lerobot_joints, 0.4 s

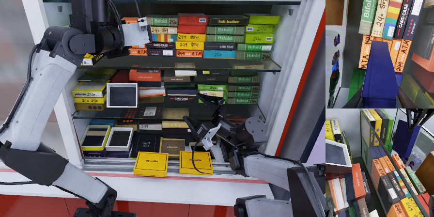R joints 16 50 15 68 -47 -63, 200 -45 339, 35 86 38, -12 -36 92, 97. L joints -30 62 110 -55 -23 74, 242 170 553, 99 -11 -10, -12 -22 -97, 25. Camera -383 -9 664, 87 9 -49, 11 -99 0
{"right_j1.pos": 16.0, "right_j2.pos": 49.9, "right_j3.pos": 15.3, "right_j4.pos": 68.2, "right_j5.pos": -46.7, "right_j6.pos": -62.9, "right_grip.pos": 99, "left_j1.pos": -29.9, "left_j2.pos": 62.1, "left_j3.pos": 110.5, "left_j4.pos": -54.6, "left_j5.pos": -23.5, "left_j6.pos": 74.4, "left_grip.pos": 26}

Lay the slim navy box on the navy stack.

{"right_j1.pos": 16.0, "right_j2.pos": 49.9, "right_j3.pos": 15.3, "right_j4.pos": 68.2, "right_j5.pos": -46.5, "right_j6.pos": -63.0, "right_grip.pos": 100, "left_j1.pos": -25.0, "left_j2.pos": 63.6, "left_j3.pos": 107.7, "left_j4.pos": -43.6, "left_j5.pos": -35.6, "left_j6.pos": 86.0, "left_grip.pos": 0}
